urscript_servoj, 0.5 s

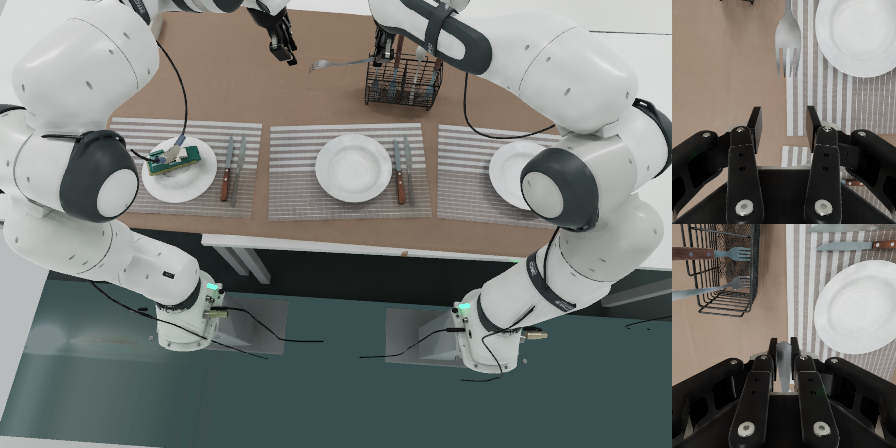R joints 20 8 12 -94 5 107 117, 520 -58 261, 0 13 -99, -100 -7 -1, 14. L joints -20 -5 -6 -109 -17 110 68, 506 144 278, 1 -28 -96, -100 -9 2, 40. Camera -184 -3 1022, 35 2 -94, 7 -100 1
servoj([0.3424, 0.1377, 0.2051, -1.6485, 0.0951, 1.8618, 2.0405]) # right
rq_move(213) # right
servoj([-0.3502, -0.0893, -0.1022, -1.8943, -0.2917, 1.9219, 1.1800]) # left
rq_move(138) # left

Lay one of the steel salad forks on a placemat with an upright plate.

servoj([0.3219, 0.1392, 0.2208, -1.6461, 0.1437, 1.8652, 2.0115]) # right
rq_move(255) # right
servoj([-0.3538, -0.1178, -0.1013, -1.9306, -0.3178, 1.9544, 1.1965]) # left
rq_move(140) # left
